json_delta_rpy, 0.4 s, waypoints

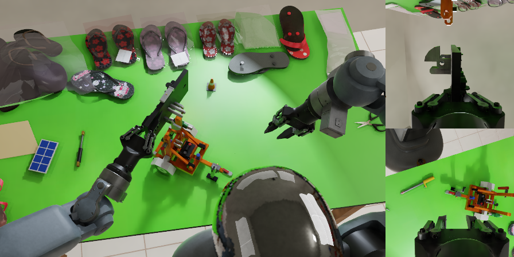R 348 -181 296, 12 39 -91, 39 83 40, 37. L 450 104 322, 75 -65 11, 65 76 0, 12. Camera -38 104 1206, 43 -8 -90, -18 -98 0

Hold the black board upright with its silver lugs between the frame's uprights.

{"right": {"position": {"x": 0.0, "y": -0.2, "z": -0.1}, "rotation": {"roll": -0.2, "pitch": -0.2, "yaw": 0.2}, "grip": 0.37}, "left": {"position": {"x": 0.9, "y": 8.8, "z": -20.6}, "rotation": {"roll": -0.6, "pitch": -1.0, "yaw": 2.0}, "grip": 0.00}}
